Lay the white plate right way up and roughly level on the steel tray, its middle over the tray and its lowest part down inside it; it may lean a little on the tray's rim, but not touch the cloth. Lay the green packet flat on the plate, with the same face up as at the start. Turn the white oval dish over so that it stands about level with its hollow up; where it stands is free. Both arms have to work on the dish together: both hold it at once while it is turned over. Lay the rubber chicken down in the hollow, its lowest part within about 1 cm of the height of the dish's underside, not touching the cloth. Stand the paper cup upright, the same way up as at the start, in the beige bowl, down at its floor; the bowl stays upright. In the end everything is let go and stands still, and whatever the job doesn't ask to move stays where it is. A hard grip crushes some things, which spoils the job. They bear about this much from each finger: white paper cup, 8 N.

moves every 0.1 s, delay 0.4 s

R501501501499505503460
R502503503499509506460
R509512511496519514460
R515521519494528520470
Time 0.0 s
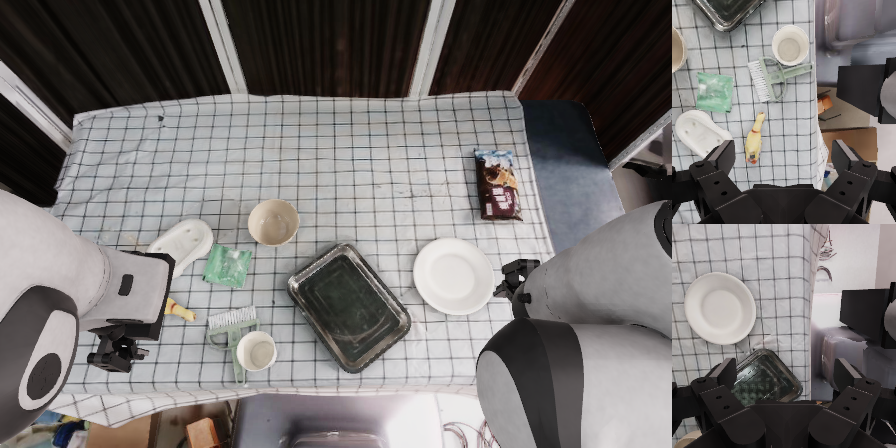C566 R561642270499600500497500400085e559557153 L433641274500600498497498400085e434557156

R526535531490535524483
R535545542486538526495
R540554550481539527500
R543559555478538527500
R545563559475536525500
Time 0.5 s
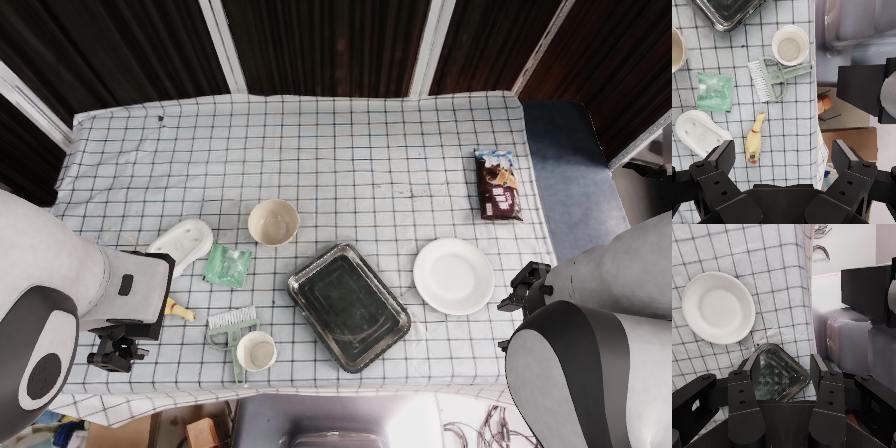C566 R563644272487599500481498402043e559555157 L433641274500600498497498400085e434557156

R545565559473534524500
R544565558471531523500
R543564557470528523500
R541563556470526522500
R540563554470524522500
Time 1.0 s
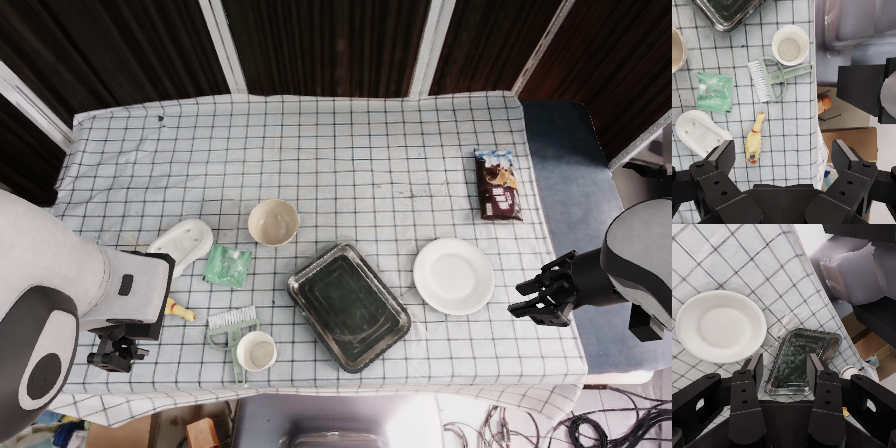C566 R576661286453588497444467424040e566550190 L433641274500600498497498400085e434557156

R535560549471521520500
R531556544472518519500
R523548537478513515500
R516541532483509512500
R508531524489505507500
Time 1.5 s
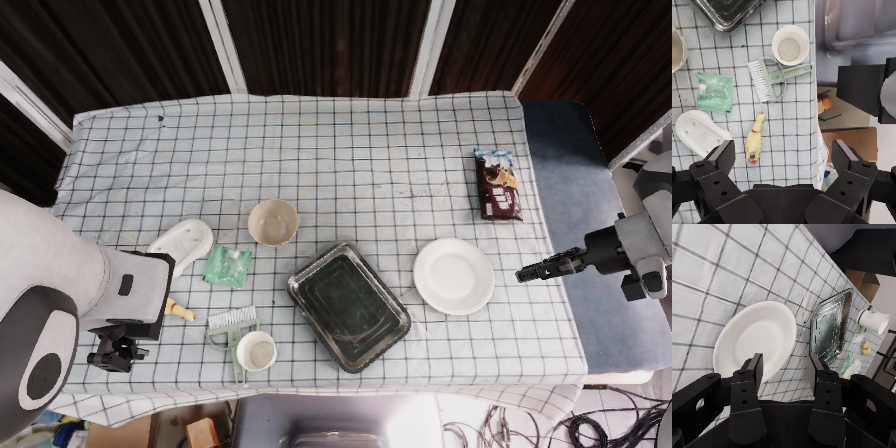C566 R590681303428569491438430464040e577564233 L433641274500600498497498400085e434557156

R502521518494503505500
R499510513497502503500
R497502509498502502500
R498498507498502502500
R498497505498502502500
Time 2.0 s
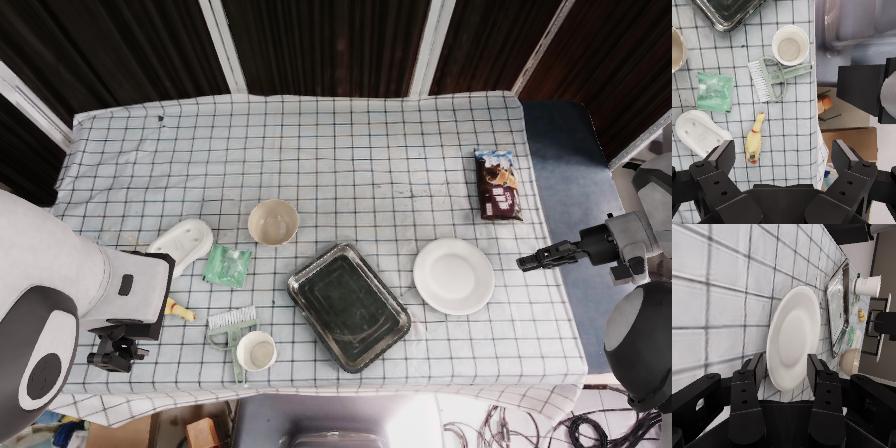C566 R598699312417555488446417490040e589587252 L433641274500600498497498400085e434557156

R498498504498502502500
R497499504498502502500
R498500503498501502500
R499501503
R500502502
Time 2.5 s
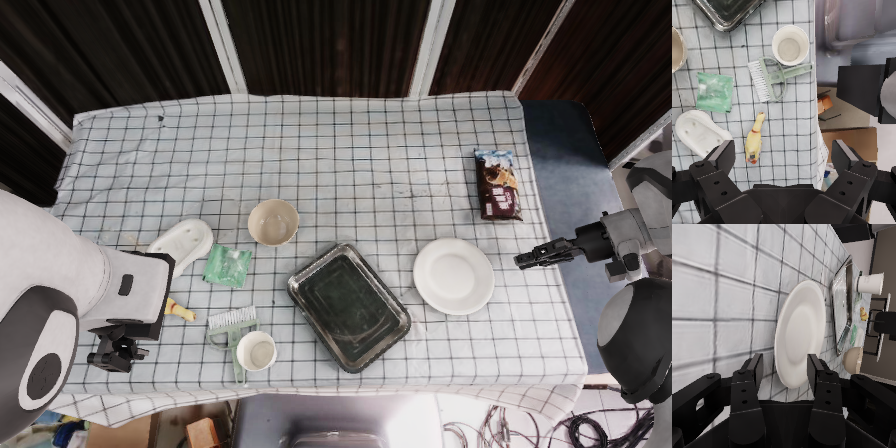C566 R598700314417555487446416491040e590591254 L433641274500600498497498400085e434557156

R501503501
R501502501
hold
hold
hold
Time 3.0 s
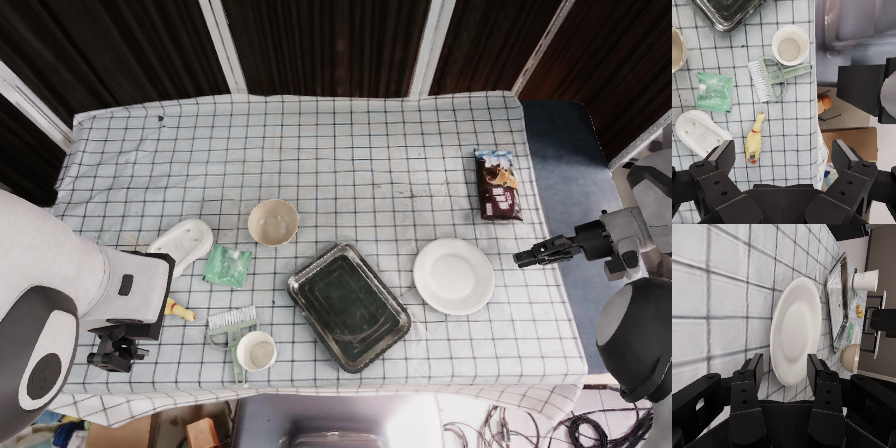C566 R597700315416553487447415493040e591591254 L433641274500600498497498400085e434557156

hold
hold
hold
hold
R498505498
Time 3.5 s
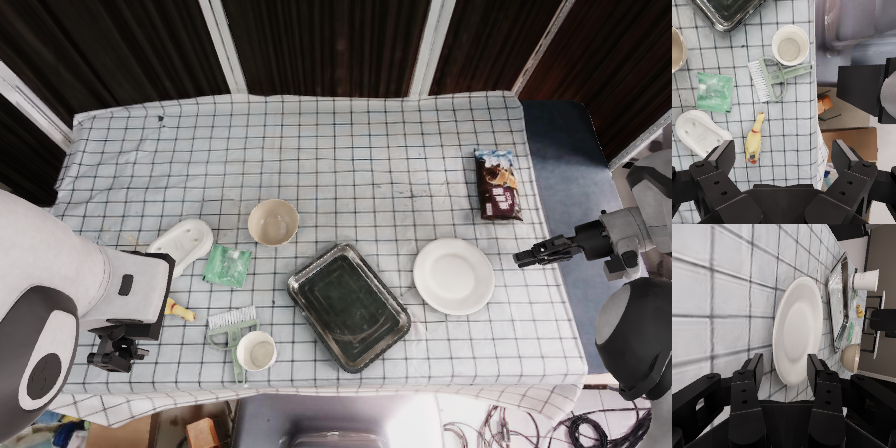C566 R598701315416553487448415493040e591593255 L433641274500600498497498400085e434557156

R496511498
R492517497
R489522496
R485522496
R481519495
R477514493
R475509492
R475505492502500498500
R476502491503500498500
R480498491503500498500
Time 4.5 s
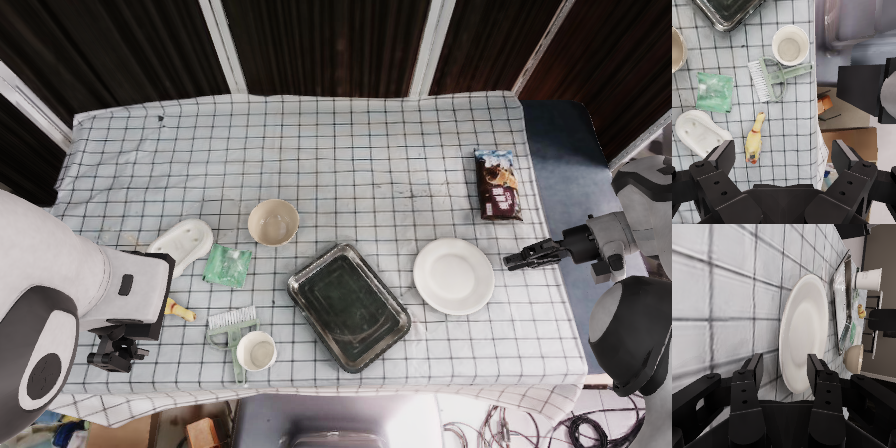C566 R594706315415551486449414494040e591595256 L433641274500600498497498400085e434557156

R482498491503500498500
R485498491503500498500
R489499491503500498500
R493498492503500498500
R494498492503500498500
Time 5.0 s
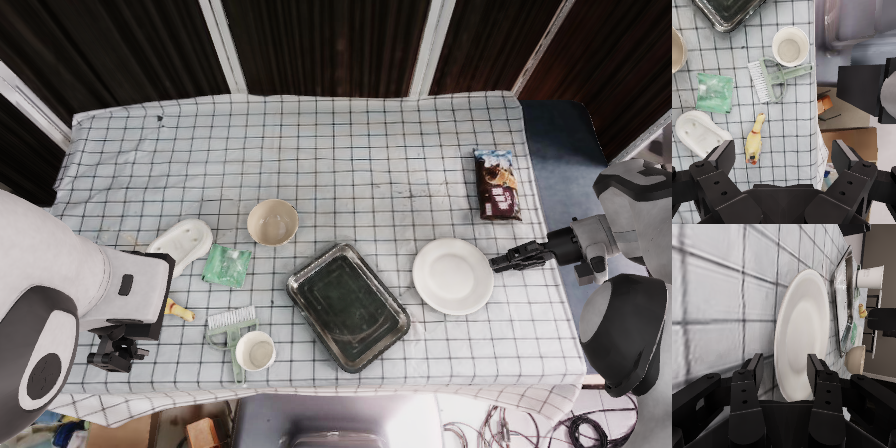C566 R587708315415551486449414495040e588594257 L433641274500600498497498400085e434557156

R495498493503500498500
R495498493503500498500
R495498493503500498500
R495498492
R496500493
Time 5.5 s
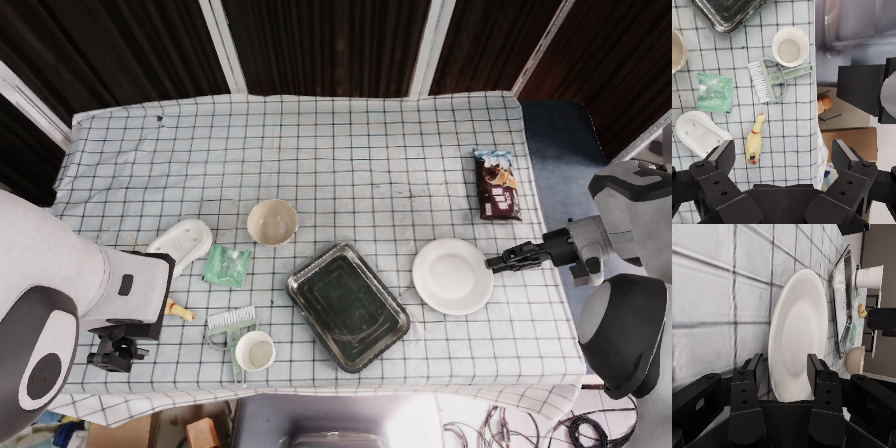C566 R585708314415551486449414495040e587592256 L433641274500600498497498400085e434557156

R499501494
R501502497
R502503500
R502502501
R502502502
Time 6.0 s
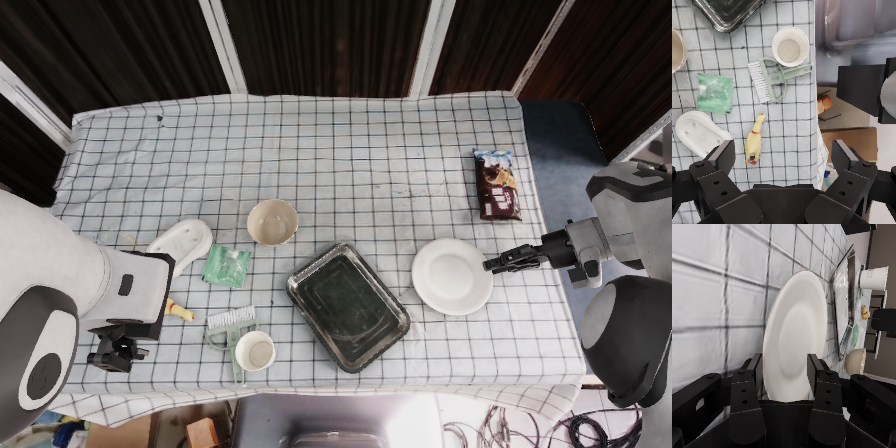C566 R583707313416553488447415493040e586589255 L433641274500600498497498400085e434557156

R502502502
R501502502
R501502502
R501502502
R501502502
R501502502
R501502502500499500460
R501502502500499500460
R501502501500500500461
R501502500499500500475
R501502500499500500489
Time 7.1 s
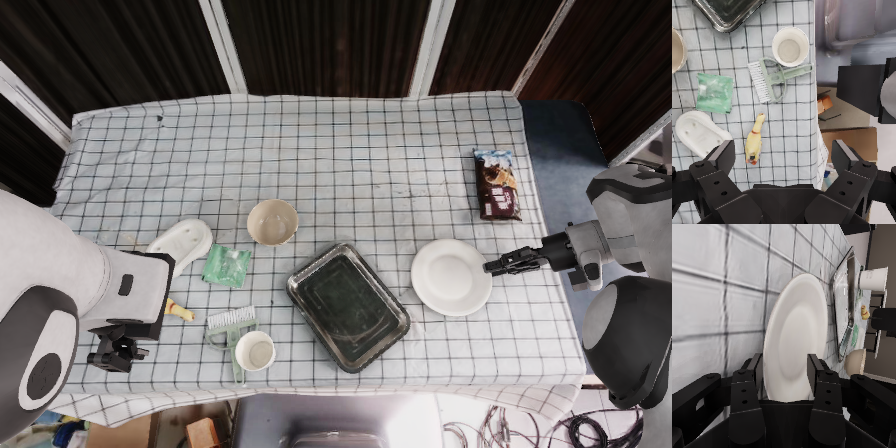C566 R584707312416553488447415493039e585588255 L433641274500600498497498400085e434557156

hold
hold
hold
hold
hold
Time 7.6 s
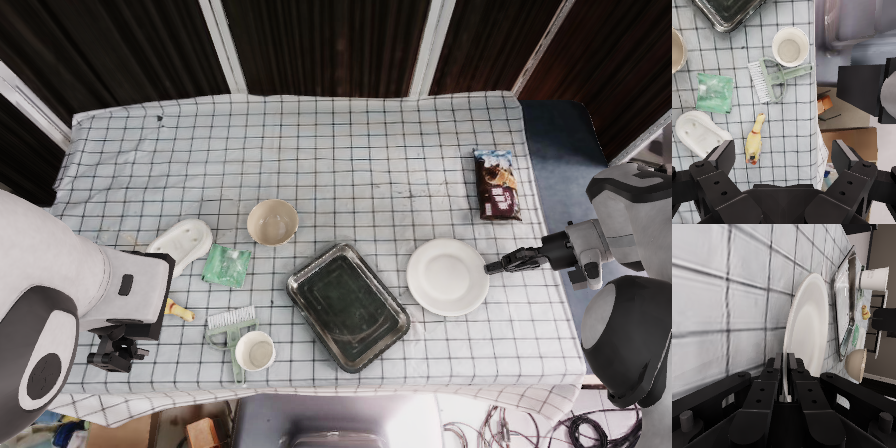C566 R584707312416553488447415493004e585589255 L433641274500600498497498400085e434557156

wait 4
R500491499
R500483499
R496472498500501500496
R491462496500502500496
R472456488500506501496
R453453479500510502496
R433458468501514503497
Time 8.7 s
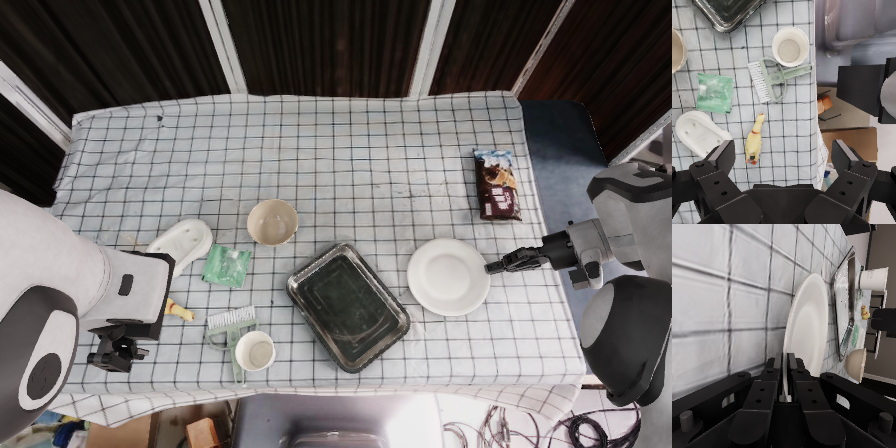C566 R584707313416553488447415493004e585588255 L433641274500600498497498400085e434557156

R420465459501516503497
R413472452501517503497
R411476449500516503497
R413481449501515503497
R417484450501515503497
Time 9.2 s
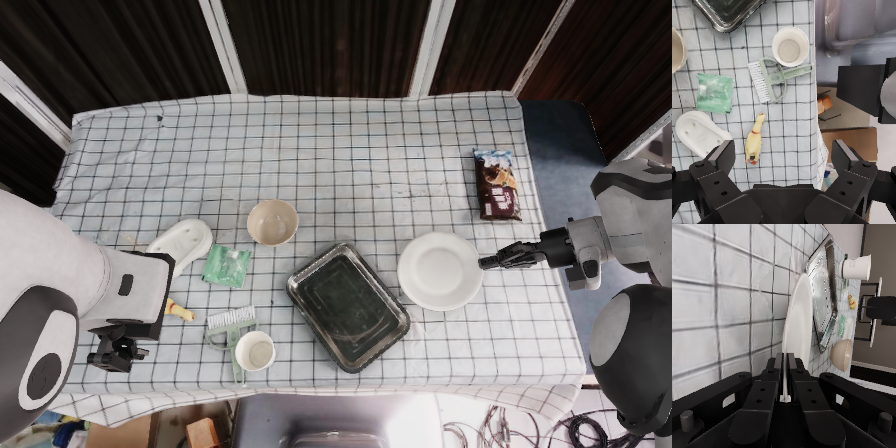C566 R575697312414551495449414497003e581579249 L433641274500600498497498400085e434557156

R425488453502513502497
R433492455502512502497
R446496460503510501497
R456499465503509501497
R470501472503506500497
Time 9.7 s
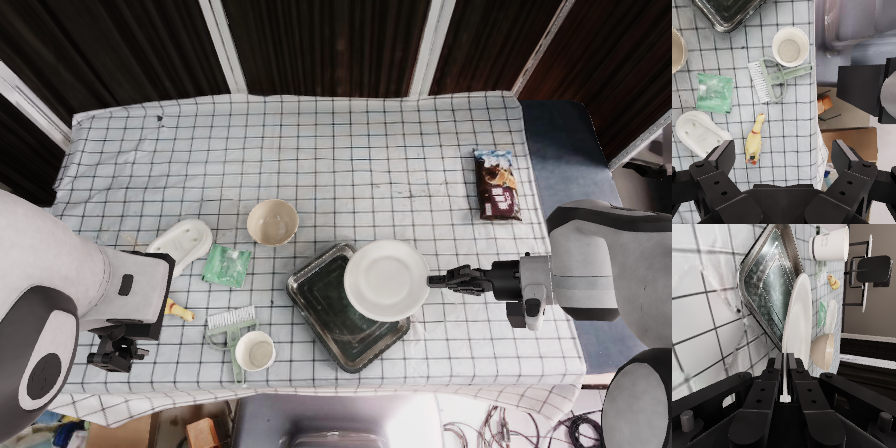C566 R545693300412545512455411508003e570564237 L433641274500600498497498400085e434557156

R480502478503504499497
R488499484503502498497
R493496487503501498497
R494495488
R494495488
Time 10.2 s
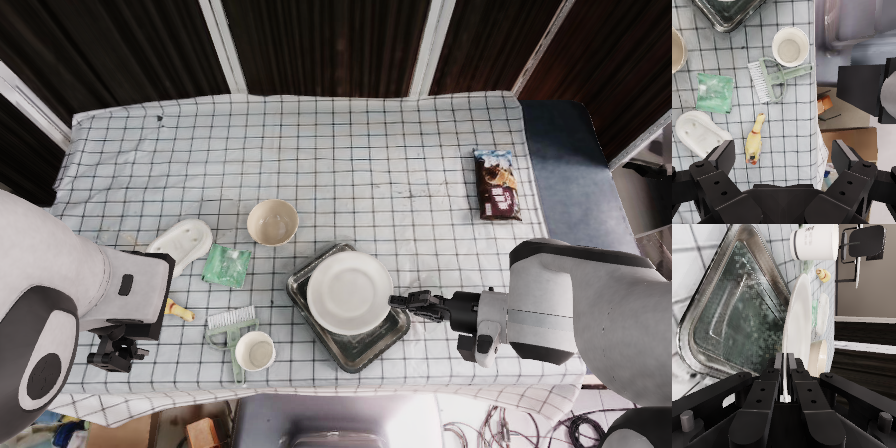C566 R528695291412542523460409514003e565560232 L433641274500600498497498400085e434557156

R494495488502499498497
R494495488502499498497
R494494489
R496493492
R499493496
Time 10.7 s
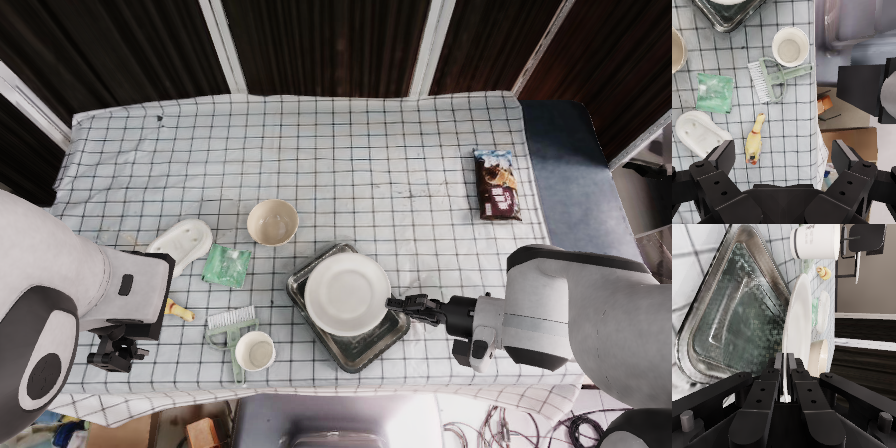C566 R527696291413542525461409514003e565560231 L433641274500600498497498400085e434557156

R501495499
R502497501
R502500502
R501502502
R501503501
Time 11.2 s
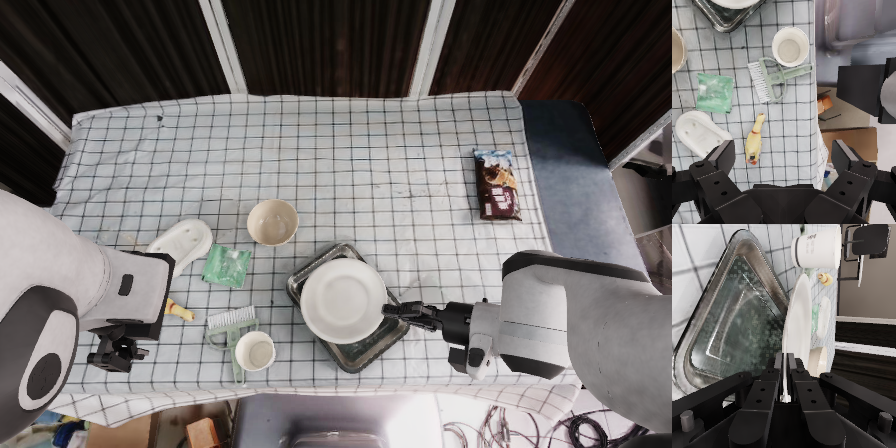C566 R525695287413543525459410512003e564558229 L433641274500600498497498400085e434557156

R500503501
R499503501
R499503501
R499503501
R500503501
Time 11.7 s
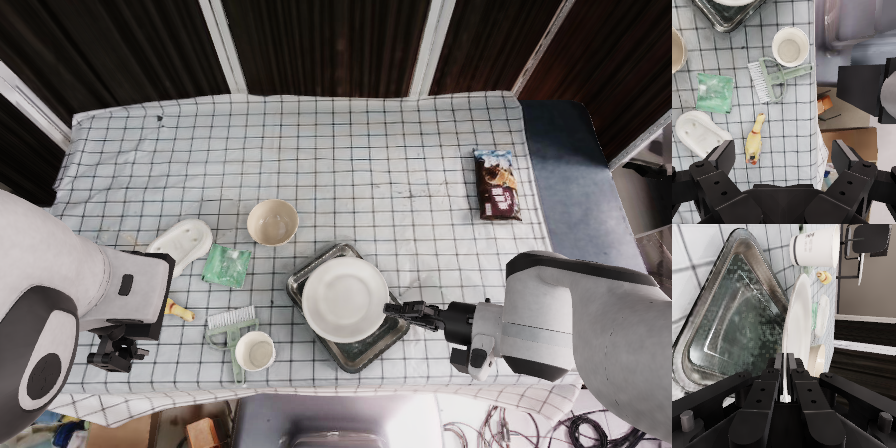C566 R525694288413543525459410512003e564558227 L433641274500600498496498400085e434557156

R500503501
R500503501
R499510501
R498515502
R498514503
R499515504
R499514505
R499513505
R499513505
R499512505
R499511505
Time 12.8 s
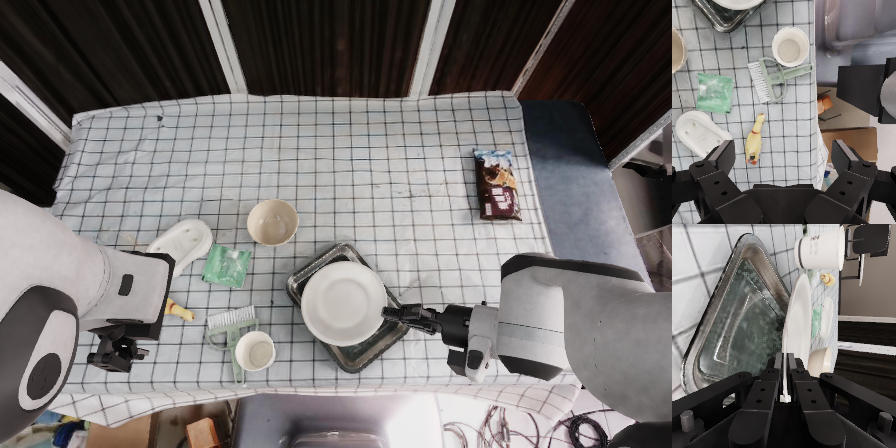C566 R525697287413543524459410514003e564560231 L433641274500600498496498400085e434557156

R500510505
R500507505
R500504506503500501497
R500501506503500501497
R500500506503500501497
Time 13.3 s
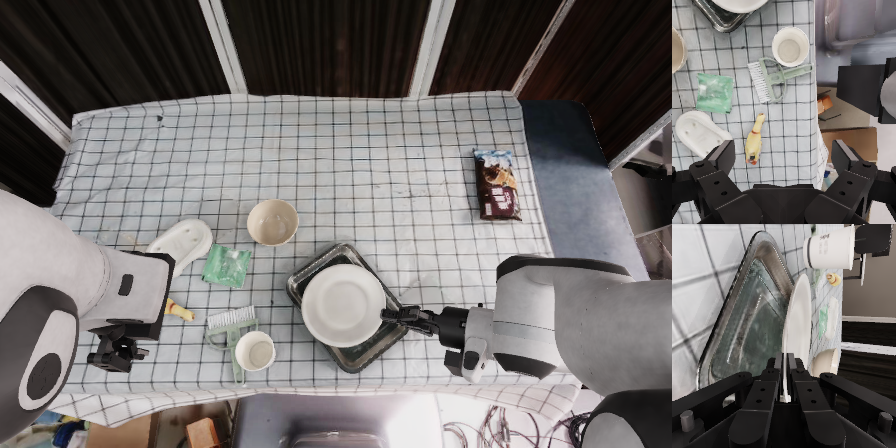C566 R525702286413544524459410515003e565562235 L433641274500600498496498400085e434557156

R500500505503500500497
R499499505503500500497
R499500504
R499500502
hold
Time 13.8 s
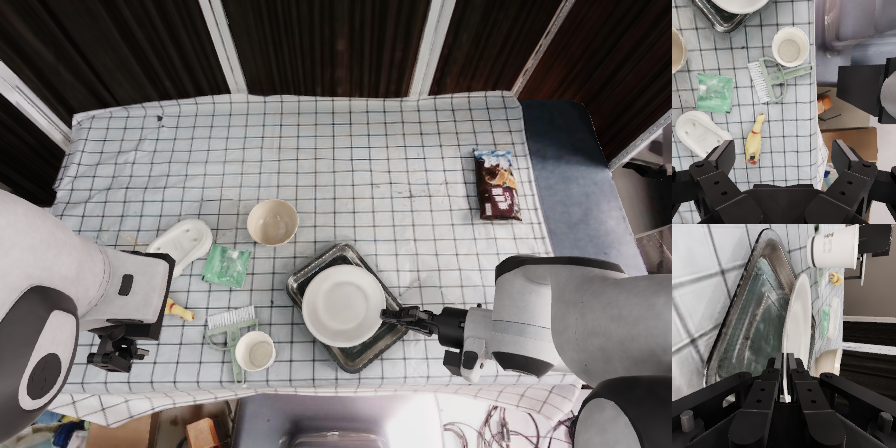C566 R525703287413543524459410514003e565563237 L433641274500600498496498400085e434557156

hold
hold
hold
hold
hold
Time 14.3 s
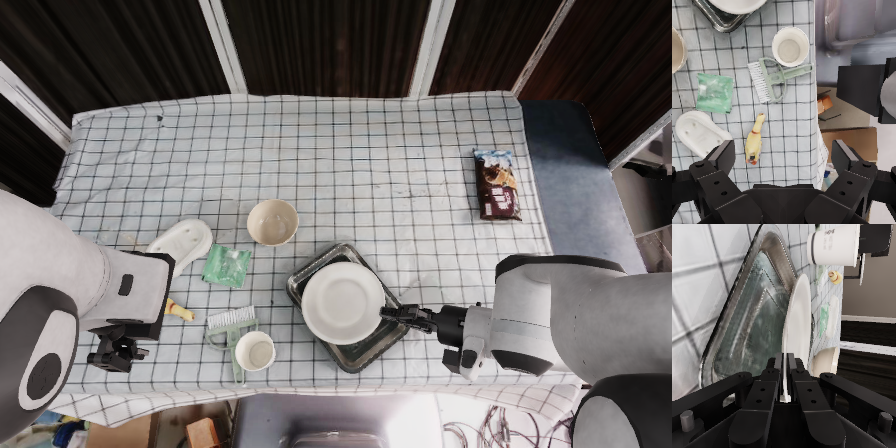C566 R524703288413543525459410512003e565564237 L433641274500600498496498400085e434557156

R500500500500500500514 L500503500499501495500
R500500500500500500513 L500507500498502490500
R500500500500500500513 L498524501495505478500
L497542502493506469500
R508496498 L497564503491507462500
R516492495 L497580506491507460500
R525487492 L501588507491507461500
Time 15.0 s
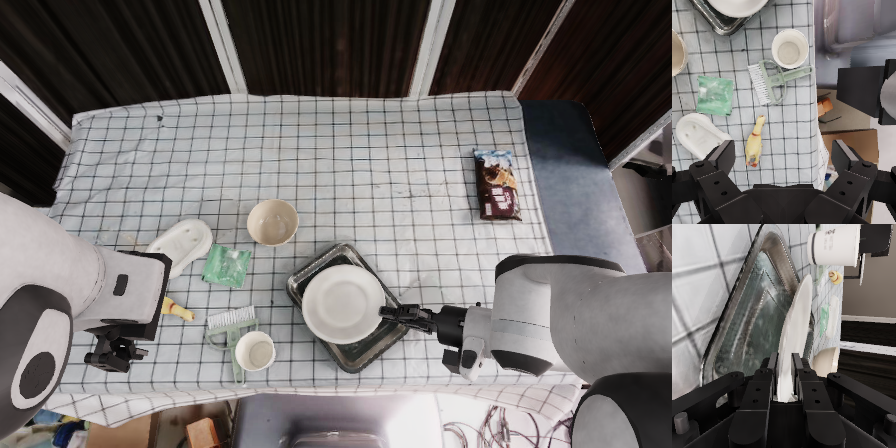C566 R524703288413543525459410512015e565564237 L433641274504600498495498400085e433556157

R533483488 L503590508492507464500
R534472489 L507587507493506468500
R532461490501498499500 L508584508493506471500
R528445497508492489500 L512575506494506476500
R526432502514487479500 L515568505494506479500
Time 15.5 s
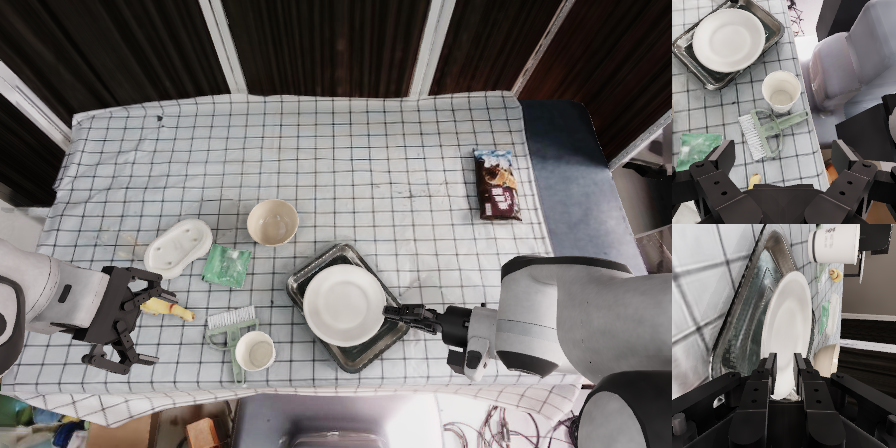C566 R528703288413542526459409512016e566563236 L433662273551585489484497401085e425551175

R521426508519482471500 L518555503496505487500
R517424511522480466500 L521543502497504492500
R511429511523477465500 L520528501498502496500
R507437510522475464500 L518515502499501497500
R506447509520473465500 L512505503
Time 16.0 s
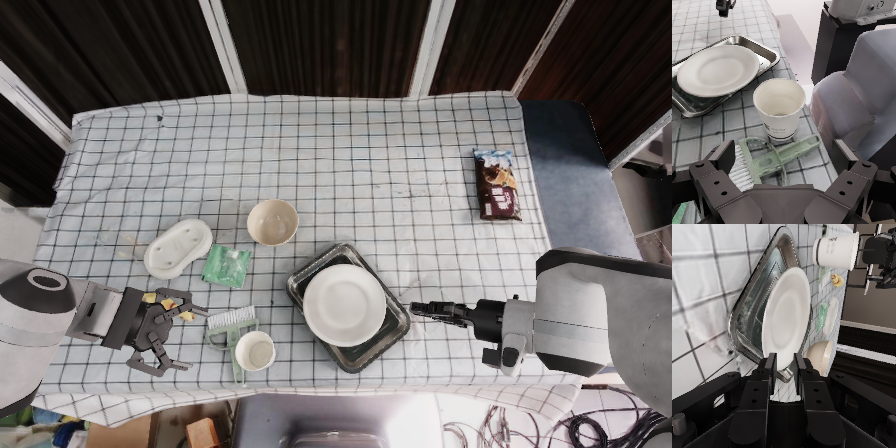C566 R540693289415548523450413499016e568558226 L439689273577561483478500403085e427553217

R508454512518472466500 L506501503
R509459515516471467500 L503501503
R510462519515470469500 L502501503
R508468518512472472500 L502501503
R507472516510474475500 L502501503
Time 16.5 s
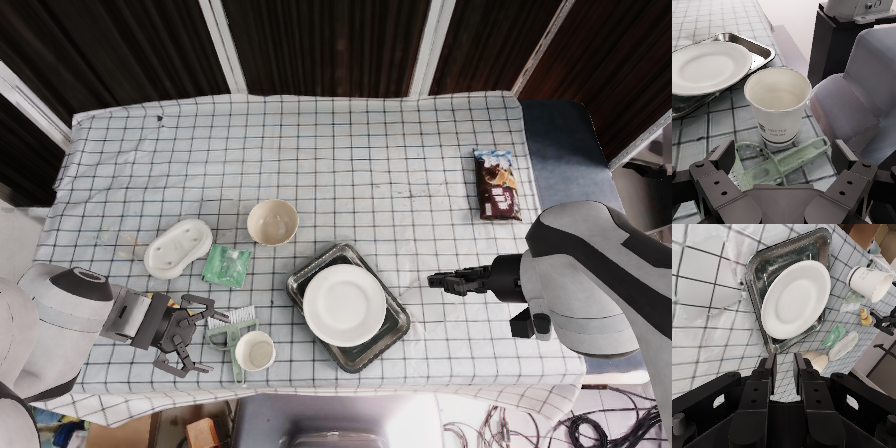C566 R545671297434574516428446456016e562549200 L445698272579557478474499403085e431559232

R506479511508478479500 L502501502
R506483507507481482500 L501501501
R505488503505485486500
R506491500504488489500 L500502500
R505492499503493492500 L500502500
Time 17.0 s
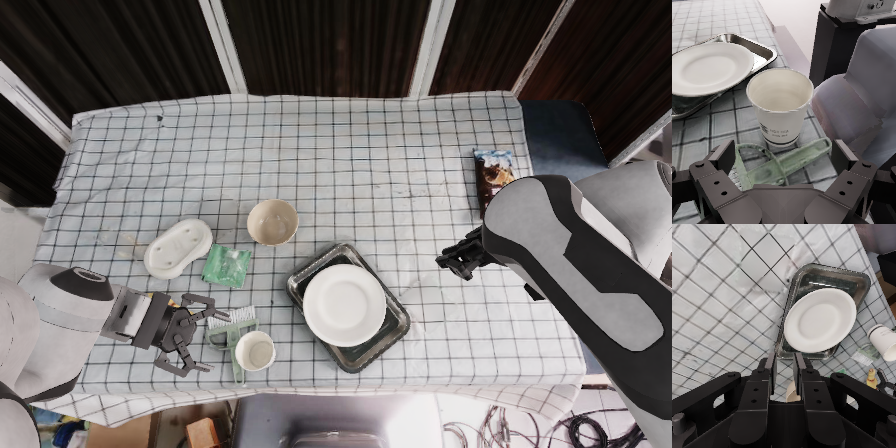C566 R547660303458590509439479423016e560548194 L445698272580557479475499403085e432559232

R505493499503496494500 L500502500
R505493499502498496500
R505493499502498496500
R505493499502499496500
R505493499502499496500
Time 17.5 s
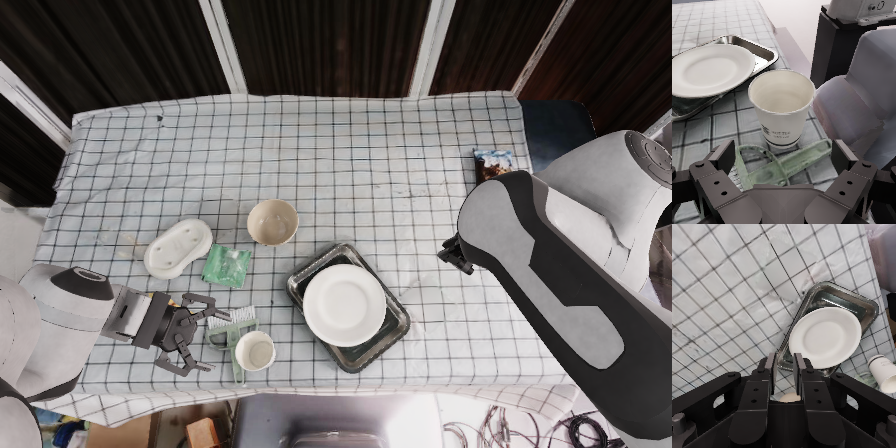C566 R548658305468595507451489414016e559548194 L445698273580556479475500403085e432559233

R503493499502500497500
R502494498
R501495498
R501497497
R501500497
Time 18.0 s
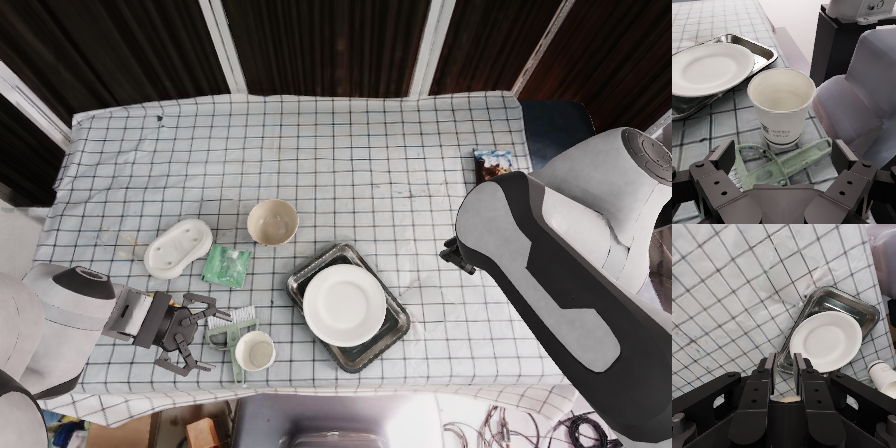C566 R549658305470595506453491412016e559548193 L445698273580556479475499403085e432559233

R501503496
R501504496
R500504497
R500502499
hold
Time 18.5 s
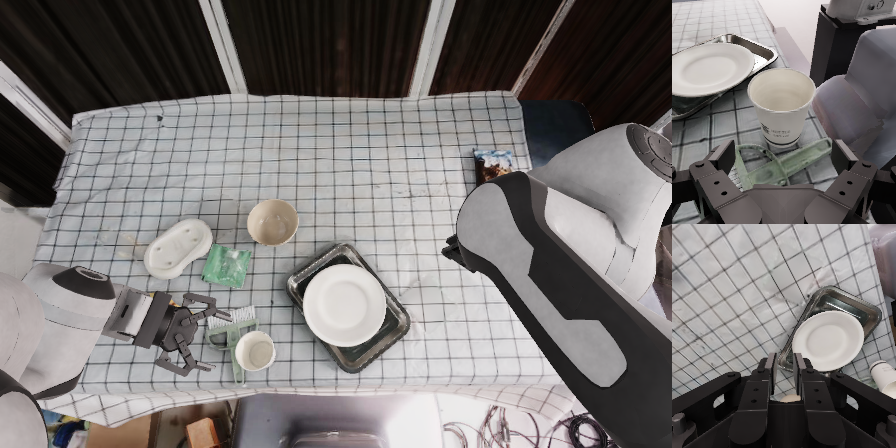C566 R549655305471595508453493412016e559548192 L445698273580556479475499403085e432559233

hold
hold
L503504499
L507509498
L516517496
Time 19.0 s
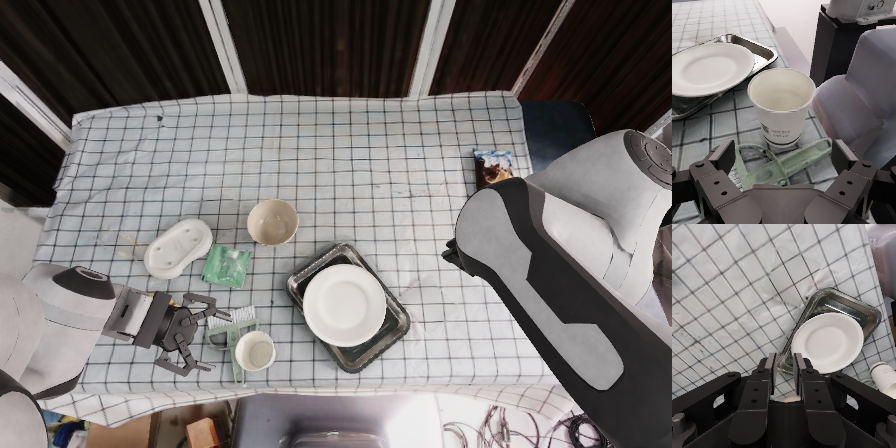C566 R549657304472596508452493413016e559548191 L445698273580556479475499403085e432559234

L523526492
L528530489
L529532488
L526527488
L523522489
L518516491
L515513492
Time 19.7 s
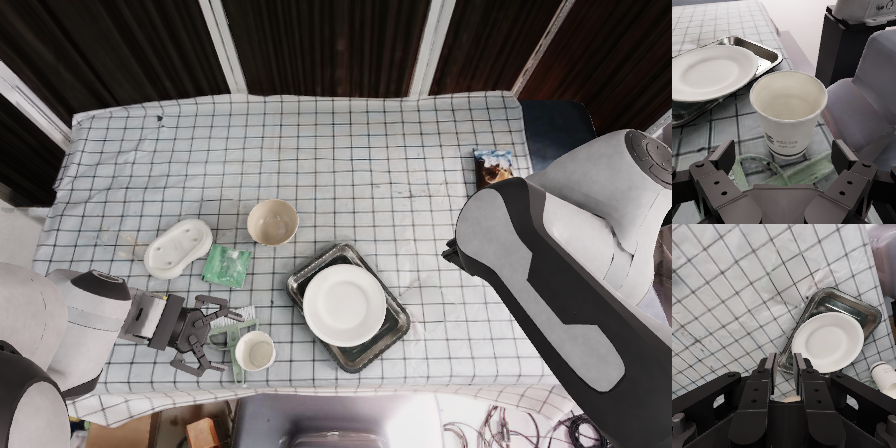C566 R549656304472596508452493413016e559548191 L452702273581555480476501403085e434561236

L511510493
L508509493
L505508494
L502507495
L500506495
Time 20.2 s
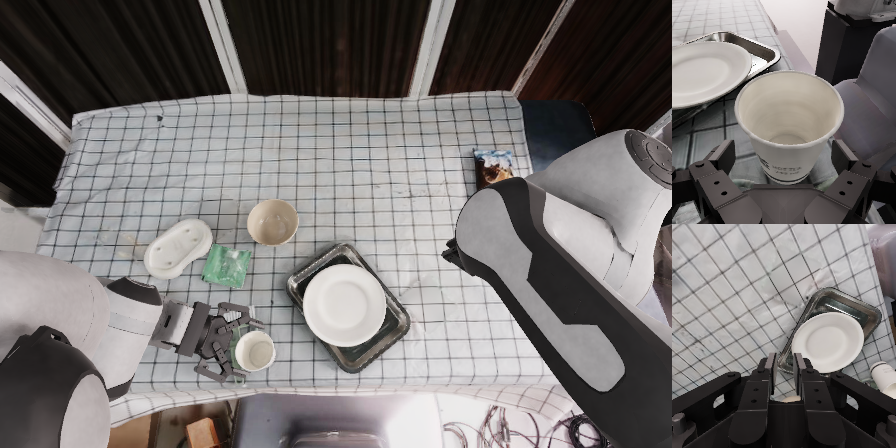C566 R549656304472596508452493413016e559548191 L460708270581555479475500403085e438564240

L500506495
L500506495
L500506495
L500505496
L500503497
hold
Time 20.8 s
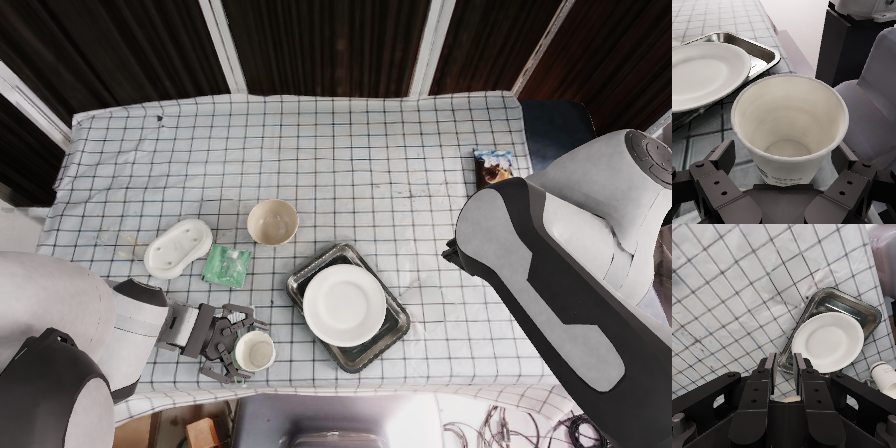C566 R549656304472596508452493413016e559548191 L462709270581555479475500403085e439564240

hold
hold
hold
L500499501500500500482
L500499501500500500482
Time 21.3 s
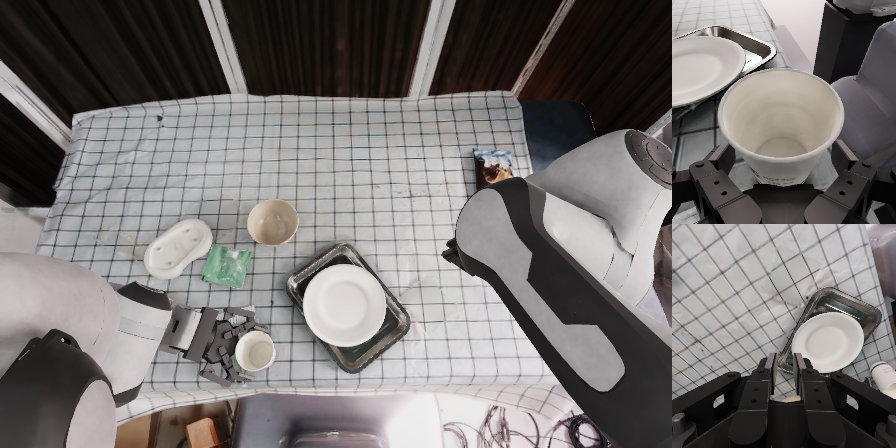C566 R549656304472596508452493413016e559548191 L462710269580556479475499403085e439564240

L500499501500500500483
hold
hold
hold
hold
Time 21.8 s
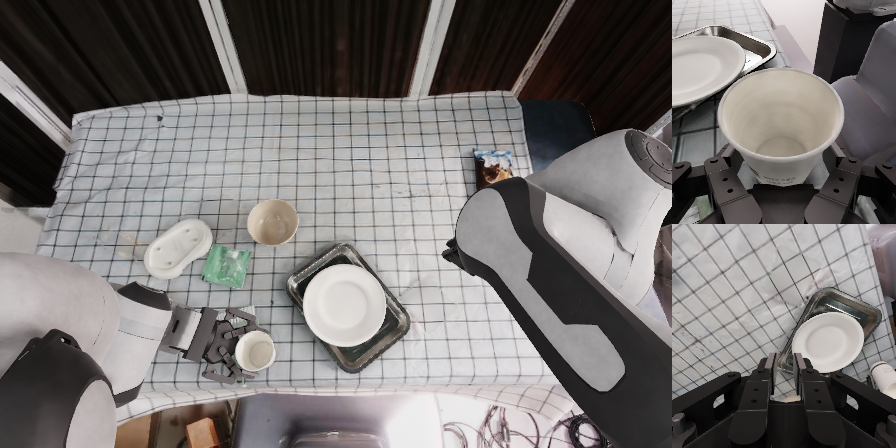C566 R549656305472596508452493413016e559548191 L462710269580557479475499403068e439564240

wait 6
L500491501
L500482501
L500472500
L499463498
L499455497
L498451495
L500447509499502499500
L502446523499504499500
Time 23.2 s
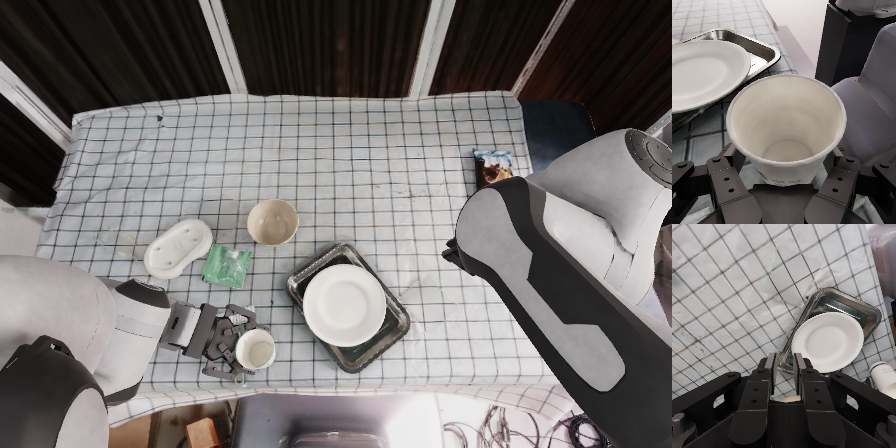C566 R549656304472596508452493413016e559548191 L462707270580557479475500403067e438562237

L503452540499506499500
L503460554498508500500
L502472563497509501500
L503482566496510501500
L502494568495511501500
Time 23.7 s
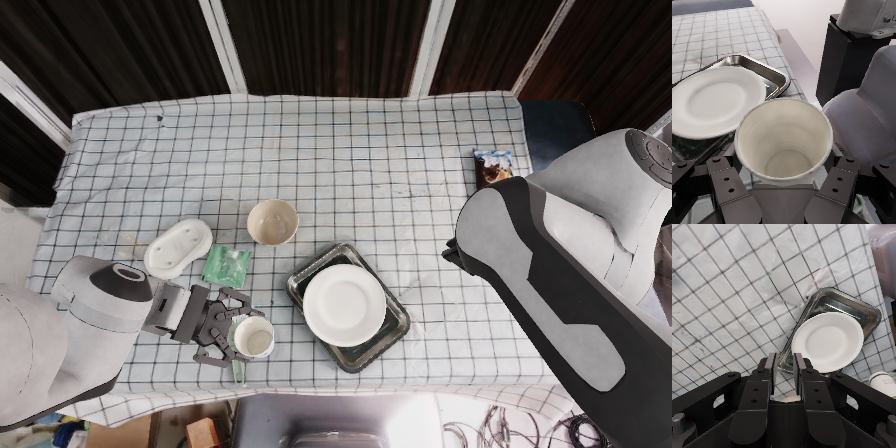C566 R549656304472596508452493413016e559548191 L463692277580557480474502403067e435555226

L501503569494511502500
L500509571494511502500
L499511572494512502500
L499512569494512502500
L498513566494511502500
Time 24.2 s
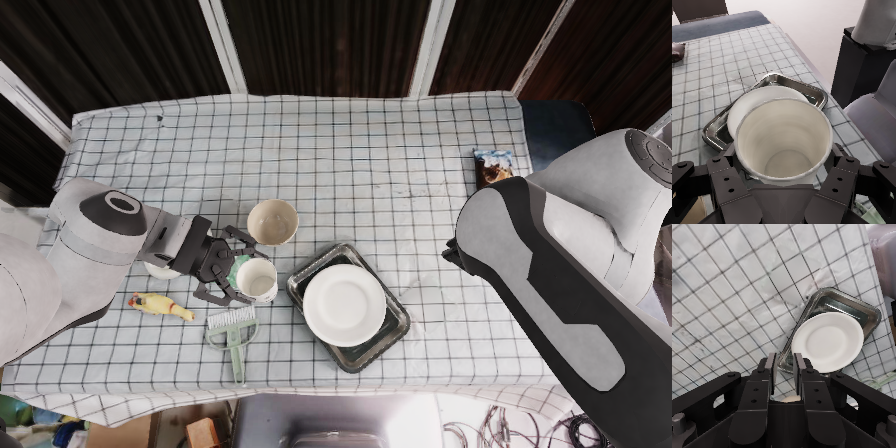C566 R549656305472596508452493413016e559548191 L465677301579557476468505405067e436558230

L498515556494510502500
L497516547495510502500
L497517532495509502500
L496517521495507502500
L496513510495506503500
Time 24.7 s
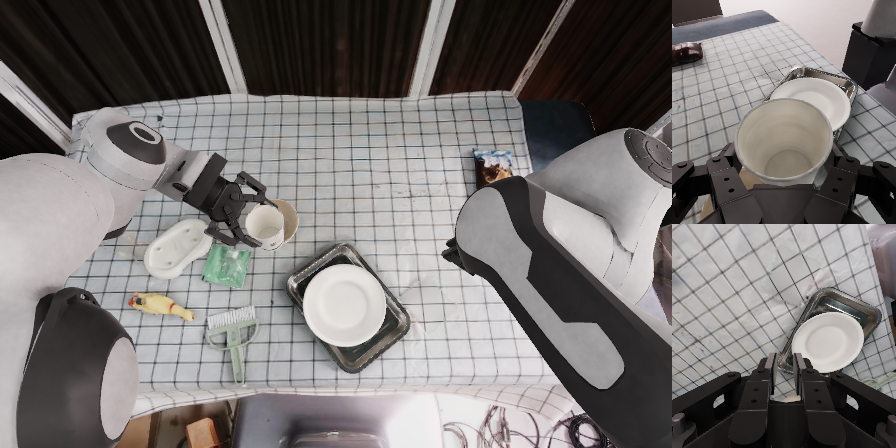C566 R549656305472596508452493413016e559548191 L466677328576557469459504409067e438571249

L496509502496504503500
L496505498496504503500
L497503496496503502500
L497503495496503502500
L497504494496503502500
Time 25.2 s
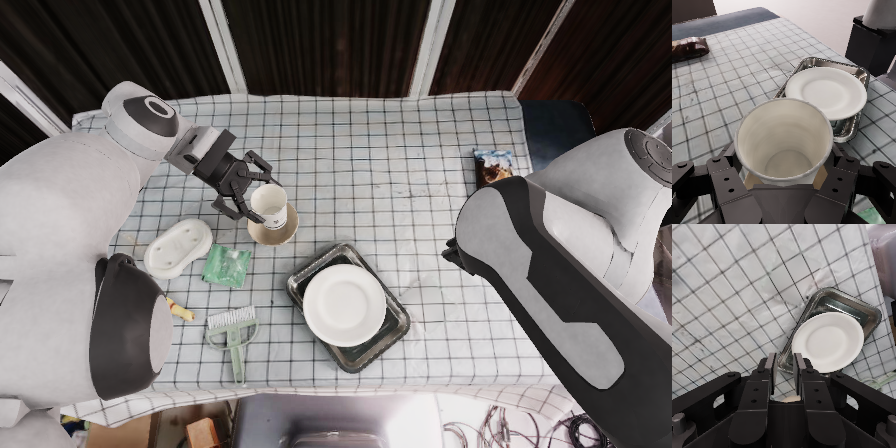C566 R549656305472596508452493413016e559548191 L467681340575556464454504411067e437584259

L497504496497503502500
L499504498498502501500
L499503500
hold
hold
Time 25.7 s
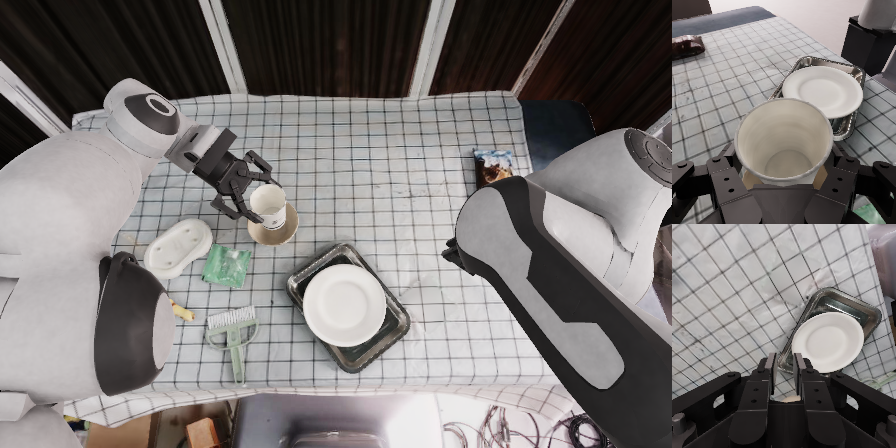C566 R549656305472596508452493413016e559548191 L466681339573556461453501412067e437585260

hold
hold
hold
hold
hold
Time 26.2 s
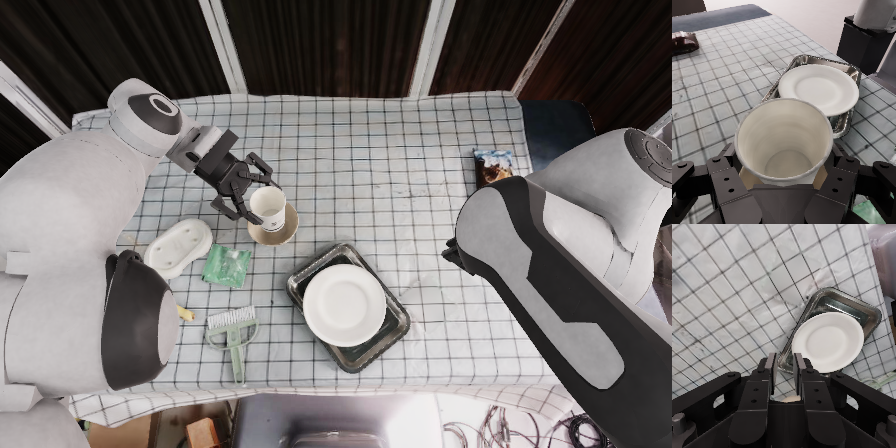C566 R549656305472596508452493413016e559548191 L466683339572556459451500413067e437587261

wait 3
L500507501
L498516503
L498528504
L497536506
L497540507
L498534508
L499529508
L499523508
L500520508
L500518508503500500500
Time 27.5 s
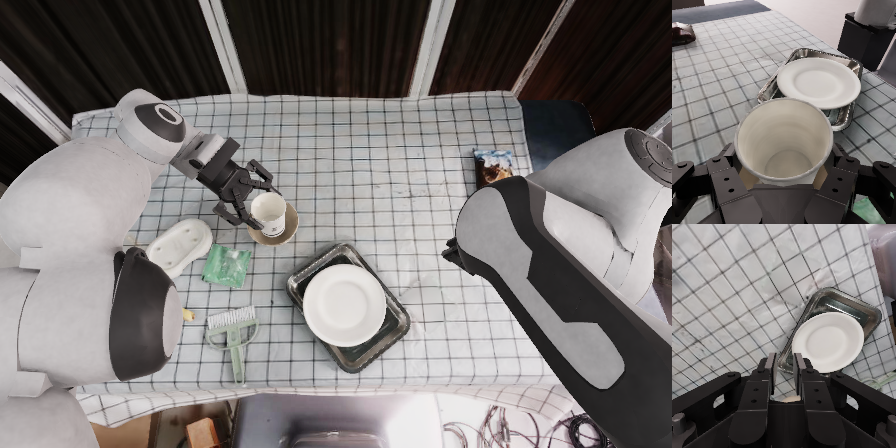C566 R549656305472596508452493413016e559548191 L465690339572555459452498412067e436590264

L500517508
L500517507
L499517507503500500500
L499516507503500500500
L499513507503500500500
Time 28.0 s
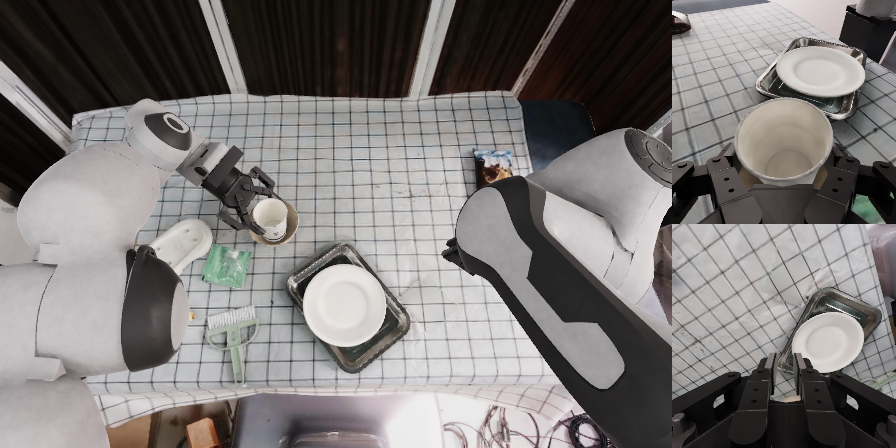C566 R549656305472596508452493413016e559548191 L465697339572555458451497413067e436595266

L500511507503500499500
L500509507503500499500
L500508506503500499500
L500508506503500499500
L500507505503500500500
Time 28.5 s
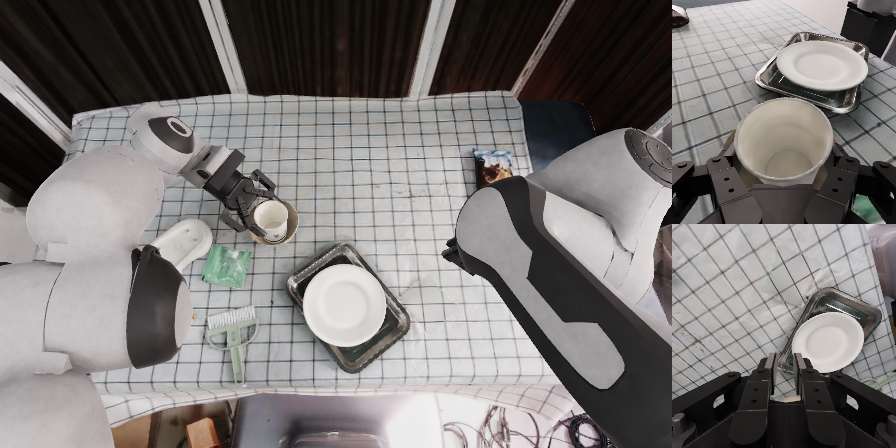C566 R549656305472596508452493413016e559548191 L465700339572555458451497413067e436597267

L500507505
L501506504
L501504503
L502501502
L501498501
